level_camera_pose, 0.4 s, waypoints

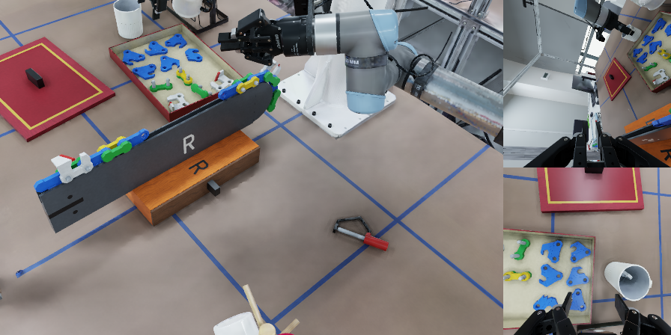R -250 775 1278, -14 99 10, -62 -16 77, 78. L -14 556 819, -97 22 11, 24 95 20, 19. Camera 904, 5 75 66, 100 -7 0
R437694570486599510438484577078 L497639455403522511524595520019

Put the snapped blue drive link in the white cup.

R463706561483598503490495599078
